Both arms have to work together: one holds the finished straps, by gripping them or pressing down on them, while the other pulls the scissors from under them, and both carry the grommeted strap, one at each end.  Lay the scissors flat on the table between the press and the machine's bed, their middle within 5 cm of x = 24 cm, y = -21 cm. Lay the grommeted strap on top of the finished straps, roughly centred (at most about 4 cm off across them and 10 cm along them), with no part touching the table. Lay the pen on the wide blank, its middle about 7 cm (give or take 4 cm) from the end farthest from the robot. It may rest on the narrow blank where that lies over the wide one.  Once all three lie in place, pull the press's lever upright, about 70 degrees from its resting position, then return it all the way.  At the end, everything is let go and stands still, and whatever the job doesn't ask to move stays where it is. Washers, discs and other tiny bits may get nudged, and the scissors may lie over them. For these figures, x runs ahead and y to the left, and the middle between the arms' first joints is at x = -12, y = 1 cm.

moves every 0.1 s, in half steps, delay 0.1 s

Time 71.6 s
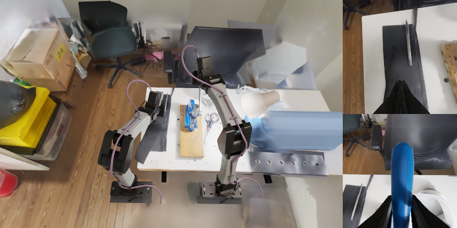C562 R536684408501569573600499499022 L478720382511577562598500482000

R505518508492502502490
R503516507492502502490
R503516507493502503490
R503516507493502503490
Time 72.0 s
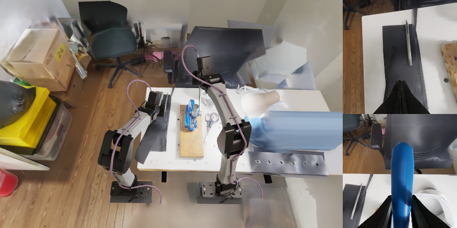C562 R536684409501569572600499499022 L478720382511577562598500482000

R503514507493502503490
R503514507495502501490
R504510505
R502506504
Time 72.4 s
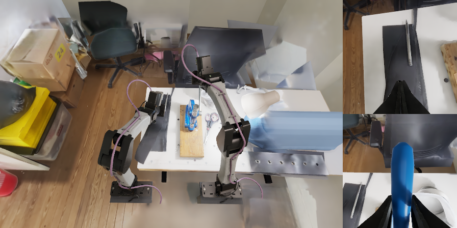C562 R536686409501571570600499499022 L478720382511577562598500482000

R503504502
R503504502
R503504502
R503504502
R503504502
R503502502
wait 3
R502500501502502501529 L500500500500500500540
R502500501502502501529 L500500500500500500540
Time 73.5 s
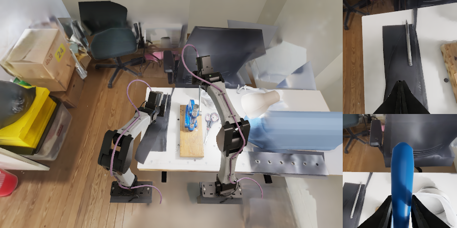C562 R536686409501572570600500499024 L478720382511577562598500482007

R502500501500502500524 L500500500500500500526
R485500498
R480500498501494498500
R483500497501494498500
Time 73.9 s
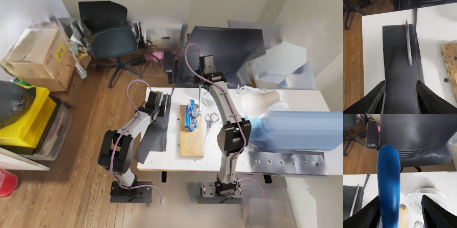C562 R540686410503571570600501495050 L478720382511577562598500482039

R484494492501494498500
R485488486
R490474470
R495458455
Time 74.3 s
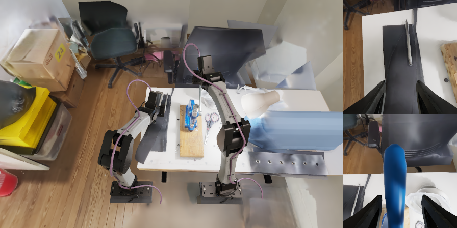C562 R538686409502571570600501496050 L478720382511577562598500482039

R498444441
R498434433
R500448442
R500470453498498499500
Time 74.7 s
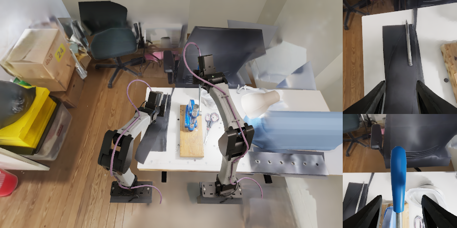C562 R537678404502570572600501497050 L478720382511577562598500482039

R501490468
R500500477
R500502481
R499500483
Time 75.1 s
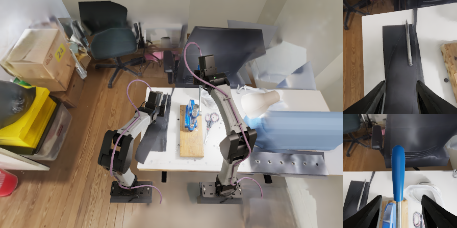C562 R537675401502569572600500497050 L478720382511577562598500482039

R499498483
R499496486
R499496490
R499498495
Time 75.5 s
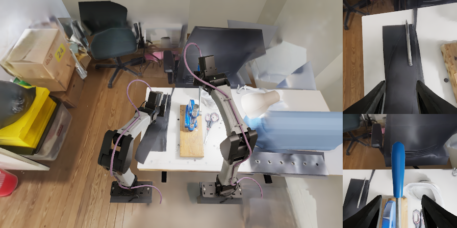C562 R538675399502570571600500498050 L478720382511577562598500482039

hold
R497504501
R497504501
R497504501
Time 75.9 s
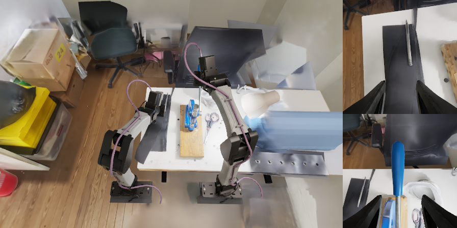C562 R538675398502570571600500498050 L478720382511577562598500482039

hold
hold
hold
hold
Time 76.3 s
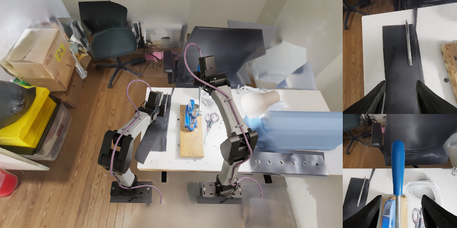C562 R537675398502570571600500498050 L478720382511577562598500482039

hold
hold
hold
hold
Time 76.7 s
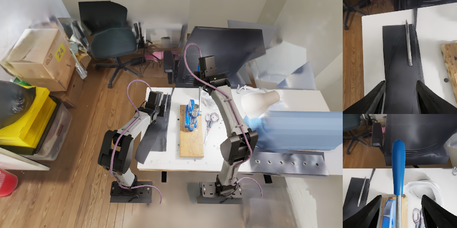C562 R537675398501570571600500498050 L478720382511577562598500482039

hold
hold
hold
hold
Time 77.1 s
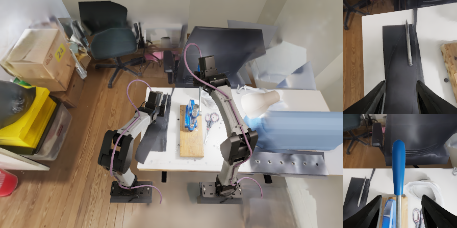C562 R537675398501570571600500498050 L478720382511577562598500482039

hold
hold
hold
hold
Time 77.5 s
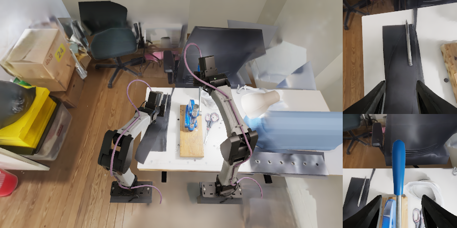C562 R537675398501570571600500498050 L478720382511577562598500482039

done
